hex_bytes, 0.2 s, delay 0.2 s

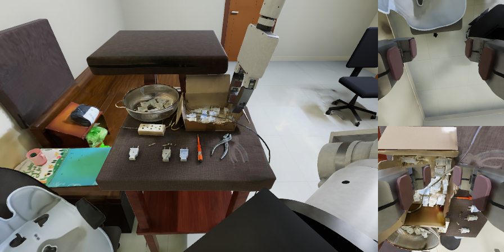R 179 405 604, -17 99 -1, 4 0 -100, 53. L -616 540 56, 4 100 -4, 99 -5 -10, 102. Base. Head -35 40. Camera 514, 0 65 76, 100 0 0

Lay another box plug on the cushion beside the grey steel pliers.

81B8078267F480B7FD79F800800800800800800000800800800800800
